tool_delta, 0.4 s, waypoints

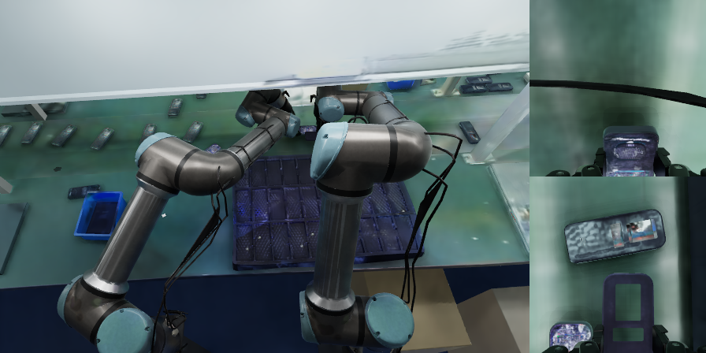R 202 973 841, 1 100 0, 3 0 -100, 46. L 118 1005 899, 50 87 2, -4 0 100, 46. Camera 1028, -1 83 55, 100 2 0

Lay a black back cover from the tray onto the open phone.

R500500500500500500460 L496501508500500500460
